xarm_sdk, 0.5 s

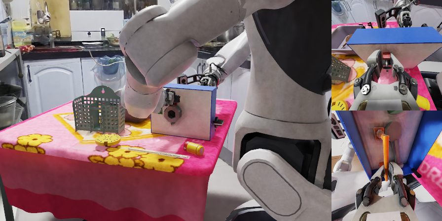R 320 -84 127, -14 94 -30, 5 -29 -95, 10. L 372 18 149, 19 -96 -21, -98 -19 0, 20. Camera -159 890 395, 52 -81 -28, -84 -54 0
right.set_servo_cartesian([320.3, -84.5, 127.4, -107.3, -0.4, 8.7])
right.set_gripper_position(65)
left.set_servo_cartesian([372.5, 17.6, 148.8, 179.3, -78.0, -78.1])
left.set_gripper_position(132)

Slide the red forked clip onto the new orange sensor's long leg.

right.set_servo_cartesian([320.2, -84.3, 127.6, -107.3, -0.4, 8.7])
right.set_gripper_position(190)
left.set_servo_cartesian([371.4, 16.6, 145.5, 178.1, -77.7, -76.9])
left.set_gripper_position(226)
